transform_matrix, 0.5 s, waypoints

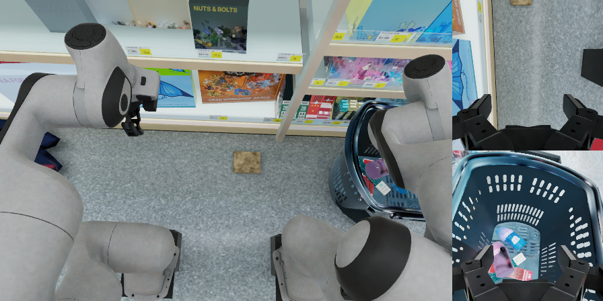R 317 -576 367, -13 -60 -79, -98 -2 18, 76. L 341 247 390, 3 -2 -100, -100 0 -3, 85. Camera -14 5 1114, 34 1 -94, 4 -100 1
right matrix: 0.128 -0.983 -0.132 0.317 -0.802 -0.024 -0.597 -0.576 0.584 0.182 -0.791 0.367; gripper: 0.076
left matrix: 0.003 -1.000 0.031 0.341 -1.000 -0.003 -0.020 0.247 0.020 -0.031 -0.999 0.390; gripper: 0.085

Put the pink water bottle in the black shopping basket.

done
